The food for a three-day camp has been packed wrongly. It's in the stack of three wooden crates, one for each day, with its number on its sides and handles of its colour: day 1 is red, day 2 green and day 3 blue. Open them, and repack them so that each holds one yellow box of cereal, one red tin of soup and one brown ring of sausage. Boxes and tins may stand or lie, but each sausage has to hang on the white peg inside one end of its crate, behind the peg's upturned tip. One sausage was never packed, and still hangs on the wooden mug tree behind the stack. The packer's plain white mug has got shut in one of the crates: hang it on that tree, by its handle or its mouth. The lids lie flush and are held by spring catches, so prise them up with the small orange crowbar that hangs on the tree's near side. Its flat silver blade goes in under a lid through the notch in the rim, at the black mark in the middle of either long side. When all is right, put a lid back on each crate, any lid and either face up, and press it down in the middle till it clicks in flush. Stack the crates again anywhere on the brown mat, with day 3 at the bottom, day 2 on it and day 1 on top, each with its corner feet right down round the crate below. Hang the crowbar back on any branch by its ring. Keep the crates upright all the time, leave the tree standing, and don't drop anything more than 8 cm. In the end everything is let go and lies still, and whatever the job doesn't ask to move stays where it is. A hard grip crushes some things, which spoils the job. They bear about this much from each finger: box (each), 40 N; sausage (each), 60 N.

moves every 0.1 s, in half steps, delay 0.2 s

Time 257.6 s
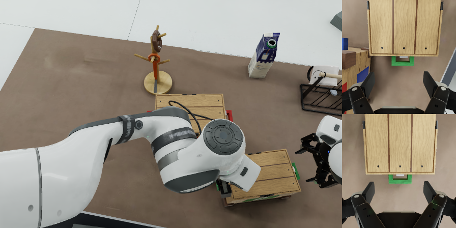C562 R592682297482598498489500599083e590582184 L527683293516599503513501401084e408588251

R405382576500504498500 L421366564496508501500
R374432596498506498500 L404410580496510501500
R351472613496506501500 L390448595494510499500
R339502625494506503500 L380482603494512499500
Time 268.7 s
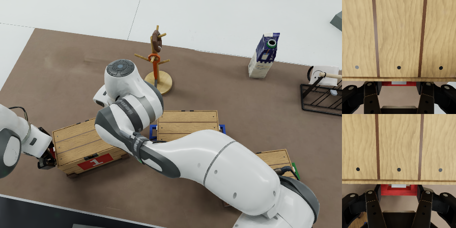C562 R448705336486599491464503593057e540628254 L390704313508600501536498407058e386588204

R500508508505500503490 L501508506506498497490
R500508508505500503490 L501506506506498497490
R500508508 L501506506506498497490
R501508506 L503506504
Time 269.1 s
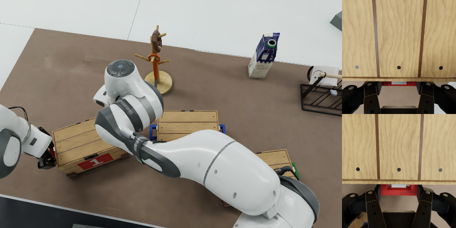C562 R448705336486599492464503593057e540628254 L390704313508600502536499407058e386588204

R503506504 L504504501
R502506502 L504504499
R502506502 L504504499
R502506502 L504504499
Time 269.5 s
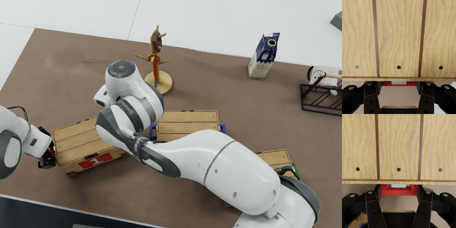C562 R448706337485599493464502593057e540627254 L389705314508600503536500407058e386588204

R502506502 L504504497
R502506502 L504504497
R502506502 L504504497
R502506502 L504504497
R502506502 L504504497
R502506502 L504504497
R502506502502498502527 L504504497499498496527
R502506502502498502527 L504504497499498496527
R502506502502498502527 L504504497499498496527
R502502502502498502518 L504504497499498496523
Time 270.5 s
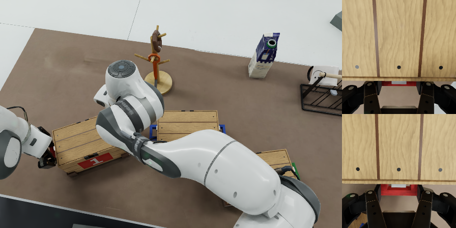C562 R448706337485599493465501593061e540627254 L389705314508600504536500407060e386588204

R500488502502498502505 L501500496498500498510
R500480500 L501496496
R500480500 L500494498
R502484498 L502494498
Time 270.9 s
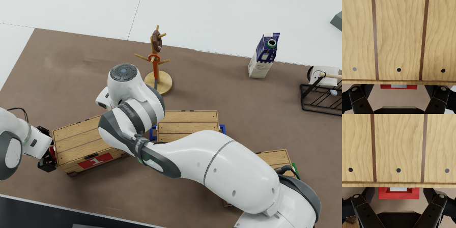C562 R448709337484599493464501593084e540627254 L390706314510599504536500407085e386588204

R504492497 L502494498
R503498495 L502494498
R503502495 L502494498
R504504497 L500492500
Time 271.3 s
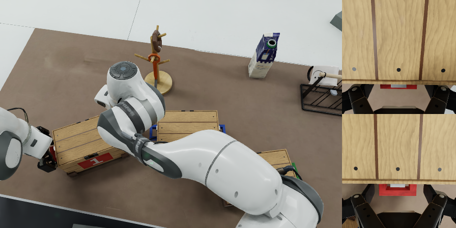C562 R448706337484599494464499593084e540626254 L390706314509599504536500407085e386588204

L500492500
L500494500
R500474500 L500468500
R500446500 L500442500
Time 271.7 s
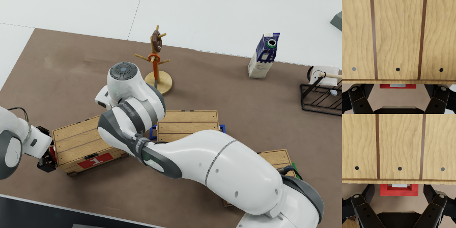C562 R448707337484599494464500593084e541626254 L390706314510599503536499407085e386588204

R515416495497510496500 L500404502
R529396494495520495500 L500376502502502502500
R574408483490548490500 L517358513504514509500
R611428474487574484500 L534350526505526515500
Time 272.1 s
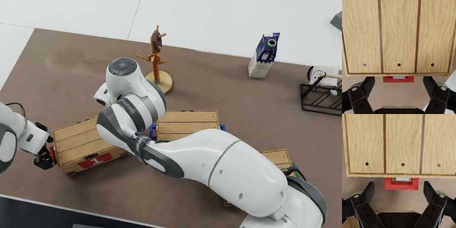C562 R450700336485599493464501593084e542623253 L391698315511599501535498406085e386589202

R643450462484590481500 L568394556508554531500
R661464450480598480500 L598440583508578543500
R668464441478602482500 L620484603508594551500
R667462437477604484500 L633510619504600554500
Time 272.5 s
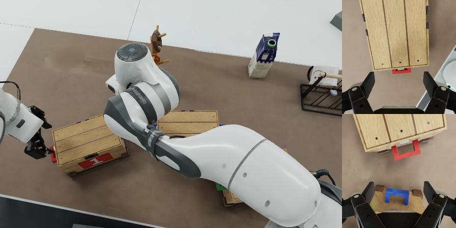C562 R465689334491599492496508600084e548612248 L398677318505600504520503402085e387591198

R663462438475604487500 L638520634504602552500
R659460438476604490500 L640522642506604552500
R653460439475604495500 L643520645512604549500
R650460442473604497500 L646516645517604544500
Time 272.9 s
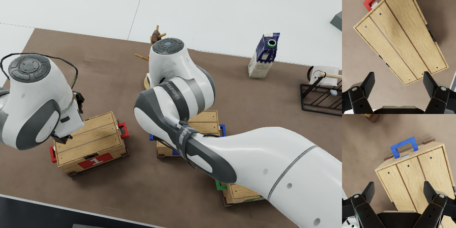C562 R491684327497599485545515588084e559599239 L417674331483598513468507405085e388586211

R648458443472604501500 L650512640526604538500
R644456445473604505500 L653510635533604532500
R641456448474604511500 L654508631540606525500
R639454450474606513500 L657510626542606518500
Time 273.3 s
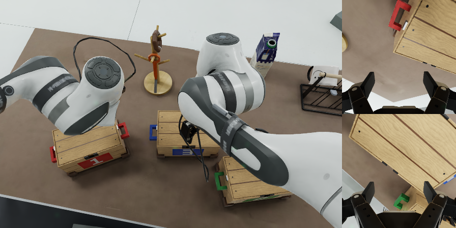C562 R516679320491596475582521553084e570590230 L438675350474590534424502435085e393583230

R637452451477606517500 L658512620543606514500
R636450453477606519500 L658516618543604510500
R634448455480604522500 L630540611532582506500
R632446458483604526500 L600562607519558502500
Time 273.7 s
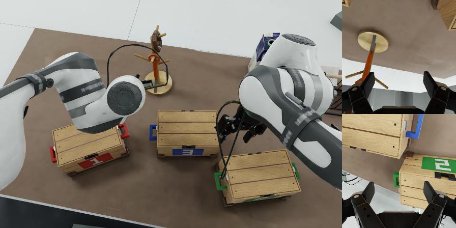C562 R540674313474592471596528503084e580584218 L460674368491577564401502483085e395584242

R633446460487604529500 L571576590508532498500
R633444462490604531500 L556578577501520496500
R634442466494606534500 L544560548501512494500
R635442472496606533500 L536540526501510494500
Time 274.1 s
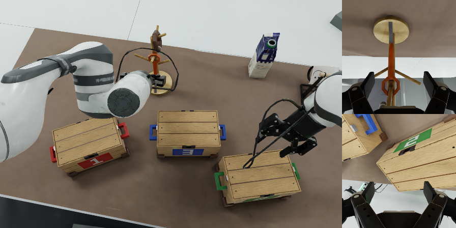C562 R564669305454586480582533454084e587582203 L470678382506569572401497511085e397587258

R632442478498606533500 L528524509501508494500
R631442481500602533500 L524516499501506496500
R602448492501584528500 L522514496501506496500
R577452499502568522500 L521516494501506496500
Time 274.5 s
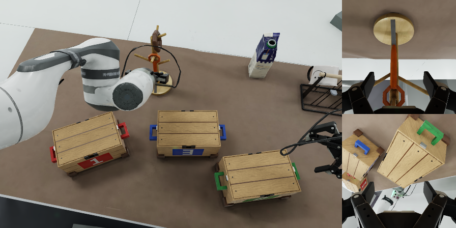C562 R587664298439579503546538420084e591582186 L473683388508569572401498512085e397590266

R541462512503544516500 L519518494501506496500
R519468523504528511500 L513518495
R505472527506518509500 L506514499
R506474529505514507500 L502508500
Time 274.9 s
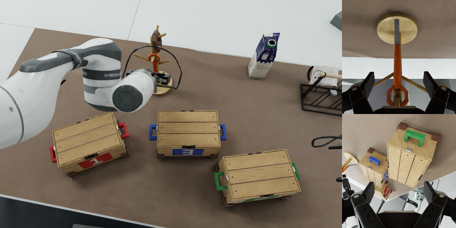C562 R598661293436574520518540410084e590583176 L475683387510568572401500514085e398590266

R506472529505512507500
R506472529505512507500 L500494502
R507474523505510505500 L500494502
R505478517503506504500 L500494502
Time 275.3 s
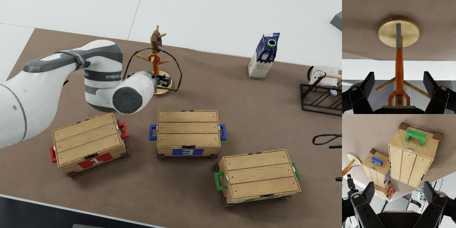C562 R598660294435573522514540410084e589584175 L475686387511569572401500515085e398590268

R504484511
R499490506
R498496502
hold
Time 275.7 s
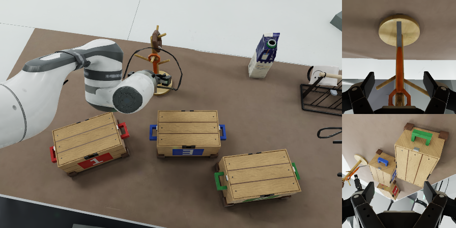C562 R599658296435571526510542410084e590584175 L475685387511568572401500515085e398590268

hold
hold
hold
L498500498500500502461
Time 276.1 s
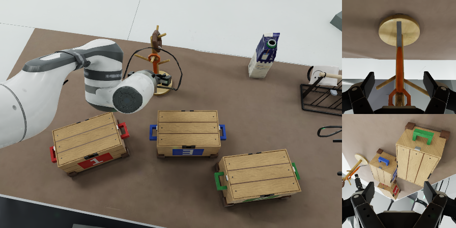C562 R599657297435571526510542410084e590584175 L475685387511568572401500515085e398590268

L498500498500500502461
L498500498500500502461
L498500498500500502476
L498500498500500502491
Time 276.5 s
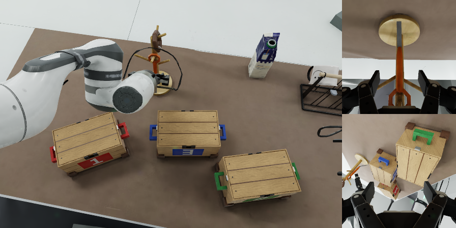C562 R599657297435571526510542410084e590584175 L475685387511568572401500515062e398590268

hold
hold
hold
hold
hold
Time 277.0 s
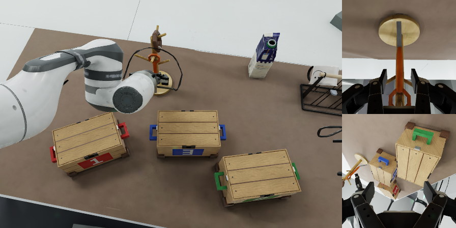C562 R599657297435571526510542410084e590584175 L475685387511568572401500515046e398590268

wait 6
L500510510
L500522522
L502532532
L506542542
L512546549497498494500
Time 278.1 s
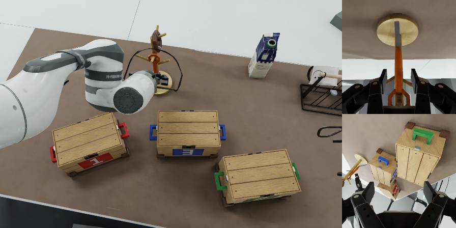C562 R599657297435571526510542410084e590584175 L475685388510568573401498516046e398591268

L516546550497498494500
L519540545497498494500
L518532541499498494500
L516522531499498494500
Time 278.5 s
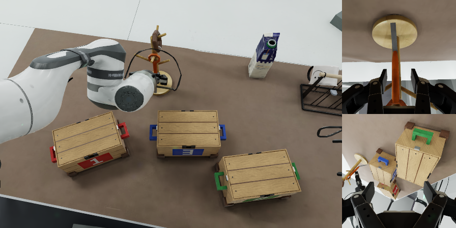C562 R599658297435571526510542410084e590584175 L474690391510569572401497516046e398593272

L515514524501498494500
L512508518501498494500
L511506514501498494500
L511506514499496494500
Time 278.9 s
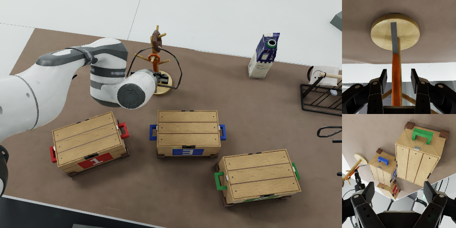C562 R599658297435571526510542410084e590584175 L475693394510569572401497516046e399595276

L511508514499498494500
L511508512
L508510509
L505508505
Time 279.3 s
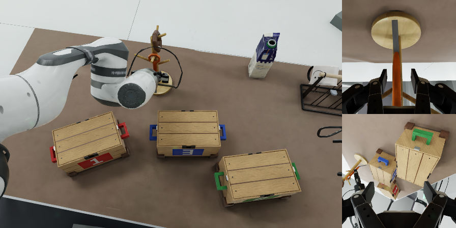C562 R599658297435571526510542410084e590584175 L475692395510568572401499515046e399595276

L505504503
L502498500
L502496498
L499496496
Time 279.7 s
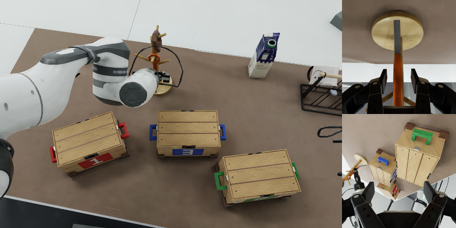C562 R599658297435571526510542410084e590584175 L476694396511569572401500515046e400597278

L497496496
L497496496
L495496497
L495496497
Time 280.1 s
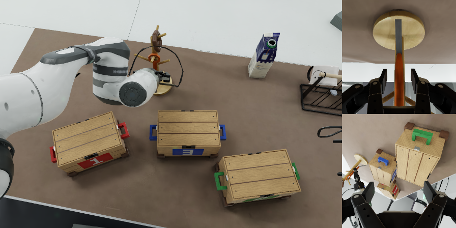C562 R599658297435571526510542410084e590584175 L477694396511569572401500515046e400597278

L495496497
L495496497
L495496497500498502460
L495496497500498502460
L495498497500498502460
L495498497500498502470
L495500497500498502485
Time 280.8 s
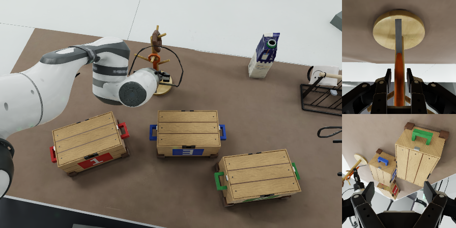C562 R599658297435571526510542410084e590584175 L477694396511569572401500515023e400597278

L495500497500498502486
L495500497500498502486
L497500496500500500486
L499500496
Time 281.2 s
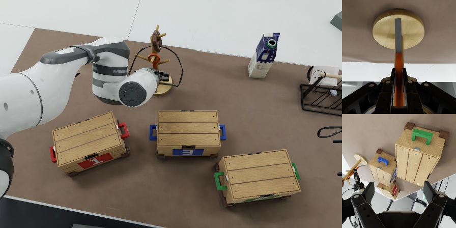C562 R599658297435571526510542410084e590584175 L476694396511568572401500515015e400597278

hold
hold
hold
hold
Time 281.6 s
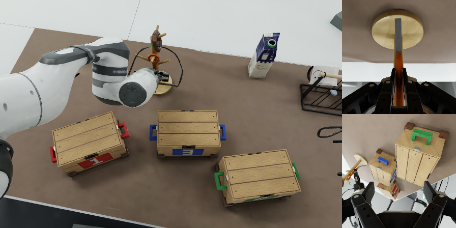C562 R599658297435571526510542410084e590584175 L476693396511568572401500515015e400596278

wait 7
L500494498
L500488498
L496474480
L493462463
L487450441
L484444428
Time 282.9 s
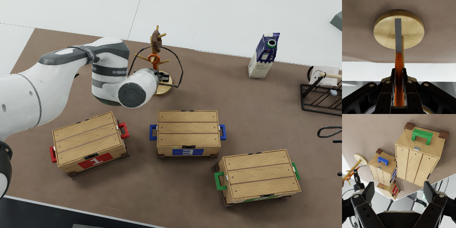C562 R599658297435571526510542410084e590584175 L477692395512568572401500516015e399595276

L480440418
L475442415
L475448423
L477454433
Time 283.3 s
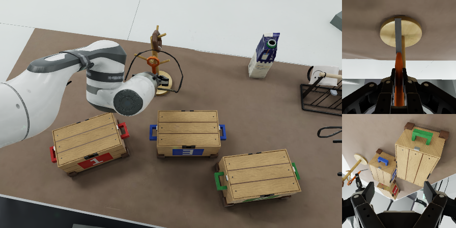C562 R599658297435571526510542410084e590584175 L476686385513568573401501516015e398590267

L482470459
L488482478
L493492493
L496496501
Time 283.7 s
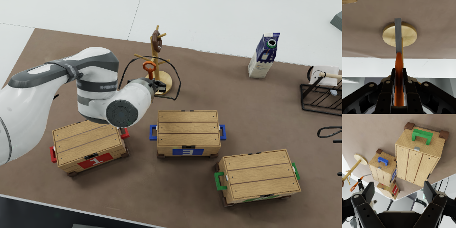C562 R599658297435571526510542410084e590584175 L474680376512567573401500516015e397586256

L499496504
L501494506
L503494506
L503494504
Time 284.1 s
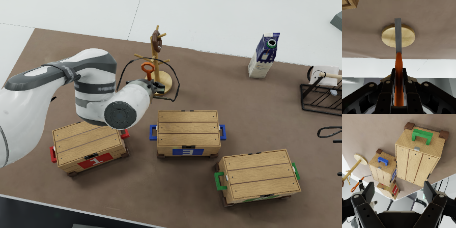C562 R599658297435571526510542410084e590584175 L473680375511568573401500515015e396586255

L505494503
L505494503
L503494504
L503494504
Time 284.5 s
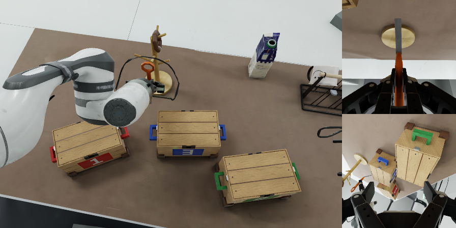C562 R599658297435571526510542410084e590584175 L473680375511569572401500515015e396586255

L501496504
hold
hold
hold
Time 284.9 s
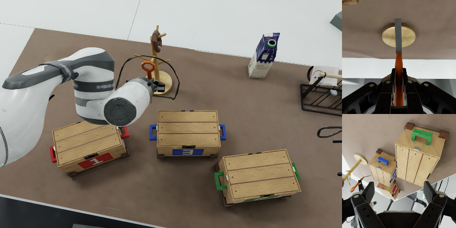C562 R599658297435571526510542410084e590584175 L473679376512568572401500516015e396586254

hold
L498480478500494502490
L495458454498490500490
L501422420496470501490
L501392392494452503490
L521408355490426500490
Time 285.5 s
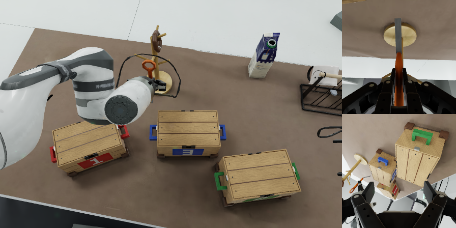C562 R599658297435571526510542410084e590584175 L474676374510570571401502512015e396585252

L539432333489410496490
L558464330487398488490
L574490339487392484490
L582508356484388481490
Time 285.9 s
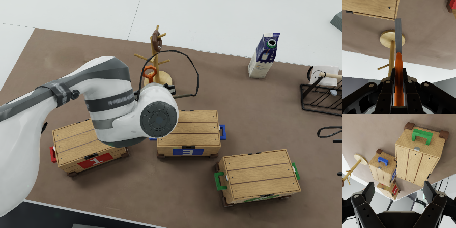C562 R599658297435571526510542410084e590584175 L477663353485574566403502476015e398584239

L592522368481386477490
L600530375477384478490
L604532374477384478490
L610530373480382480490
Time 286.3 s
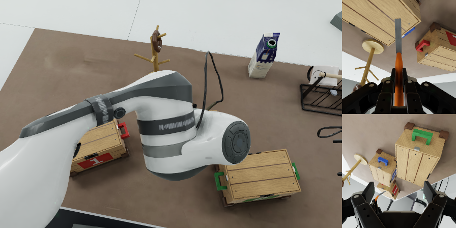C562 R599658297435571526510542410084e590584175 L486659325460579547430507429015e405586246

L613522370484382481490
L620516373492382481490
L625510378499384484490
L630508385506386487490
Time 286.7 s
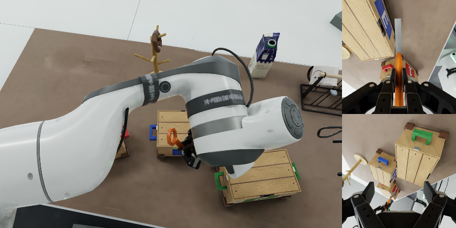C562 R599658297435571526510542410084e590584175 L501662303453588512482503402015e420595261

L633508388510386488490
L636510392512386489490
L638512394514386489490
L642514395516388489490
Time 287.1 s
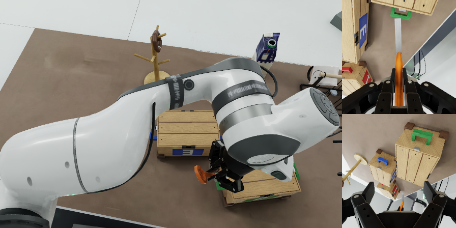C562 R599658297435571526510542410084e590584175 L519662283463592488537503407015e431604264

L642516395517388491490
L640518395517388491490
L640520395517386491490
L636546404515392493490
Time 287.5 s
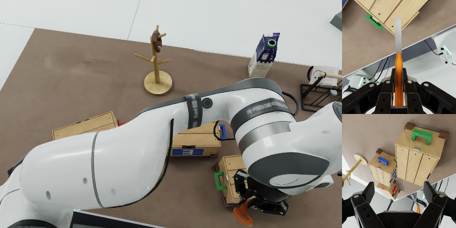C562 R599658297435571526510542410084e590584175 L540661265481596478581503441015e437607261

L632572413515398495490
L610608438512420498490
L592638460511438502490
L555636497507460505490
